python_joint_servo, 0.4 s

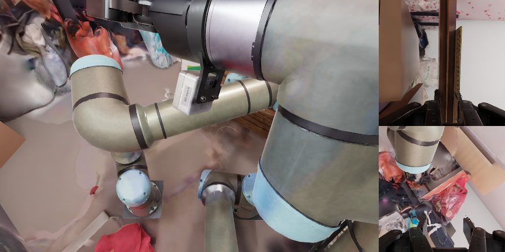R joints 83 -136 72 -83 -34 8, 85 127 1028, 57 77 -30, -55 62 55, 56. L joints 18 -86 83 12 43 -99, 490 -235 701, 90 -42 -9, 11 1 99, 21. Camera -181 31 1202, 49 -1 -87, 1 -100 1
right.servo_j([1.450, -2.380, 1.250, -1.451, -0.600, 0.148])
right.gripper.move(0.056)
left.servo_j([0.309, -1.509, 1.444, 0.215, 0.750, -1.722])
left.gripper.move(0.021)

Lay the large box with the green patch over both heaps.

left.servo_j([0.266, -1.366, 1.342, 0.190, 0.728, -1.754])
left.gripper.move(0.000)
